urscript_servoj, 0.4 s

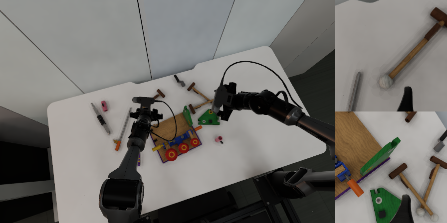R joints 12 99 -61 14 28 -54, 384 -155 228, 49 30 -82, 80 -52 29, 72. L joints -29 127 -75 11 9 -11, 482 115 89, 55 -22 -81, -38 -92 -1, 44. Camera 197 119 916, 29 -10 -95, -33 -94 0
servoj([0.2158, 1.7222, -1.0695, 0.2396, 0.4801, -0.9425]) # right
rq_move(71) # right
servoj([-0.5041, 2.2155, -1.3080, 0.1856, 0.1648, -0.1897]) # left
rq_move(143) # left

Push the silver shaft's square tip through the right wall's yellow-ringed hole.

servoj([-0.3921, 2.2614, -1.4409, 0.1608, 0.3444, -0.2074]) # left
rq_move(142) # left
